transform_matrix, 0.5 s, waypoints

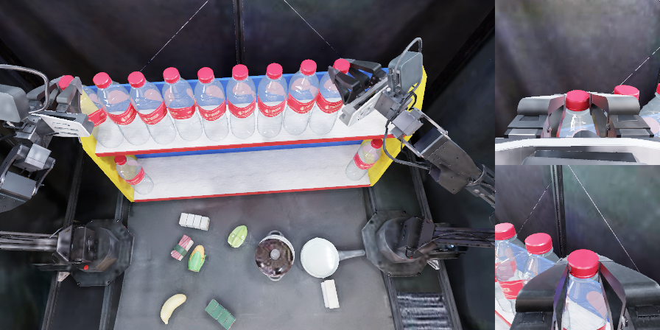R 250 -190 551, 81 58 -2, 58 -81 2, 20. L 230 329 557, 98 -17 -1, -17 -98 -1, 22. Camera -169 -8 1038, 41 0 -91, -3 -100 -1
right matrix: 0.010 0.582 0.813 0.250 0.026 -0.813 0.581 -0.190 1.000 0.015 -0.023 0.551; gripper: 0.020
left matrix: 0.006 -0.173 0.985 0.230 -0.008 -0.985 -0.173 0.329 1.000 -0.007 -0.007 0.557; gripper: 0.022

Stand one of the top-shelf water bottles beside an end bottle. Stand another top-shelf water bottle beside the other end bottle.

right matrix: -0.018 0.591 0.807 0.248 -0.006 -0.807 0.591 -0.190 1.000 0.006 0.018 0.585; gripper: 0.000
left matrix: -0.015 -0.180 0.984 0.230 -0.003 -0.984 -0.180 0.333 1.000 -0.006 0.015 0.582; gripper: 0.000
